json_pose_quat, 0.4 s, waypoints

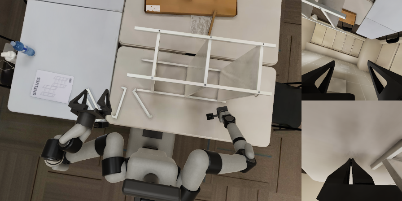R 318 -458 27, 7 -22 -97, 95 33 0, 4. L 278 250 673, 93 -2 -37, -12 94 -33, 89. Camera 227 38 1309, 8 2 -100, 15 -99 0
{"right": {"position": [0.318, -0.458, 0.027], "rotation": [0.093, 0.577, 0.809, -0.067], "gripper": 0.004}, "left": {"position": [0.278, 0.250, 0.673], "rotation": [0.550, -0.142, 0.816, -0.105], "gripper": 0.089}}

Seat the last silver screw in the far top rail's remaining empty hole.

{"right": {"position": [0.271, -0.394, 0.048], "rotation": [-0.081, 0.654, 0.748, 0.075], "gripper": 0.000}}
